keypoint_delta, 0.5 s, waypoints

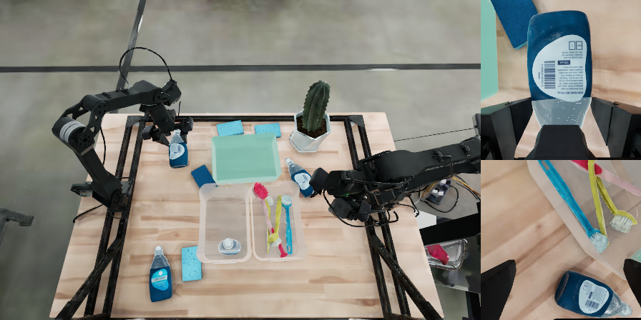R 247 757 211, -34 94 -7, -80 -25 54, 79. L -244 857 474, 24 94 -25, -97 22 -8, 64. Camera 928, -1 91 42, 100 1 0

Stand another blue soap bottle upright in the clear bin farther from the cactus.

R500500500504501498496499502 L526420362583496602523482527
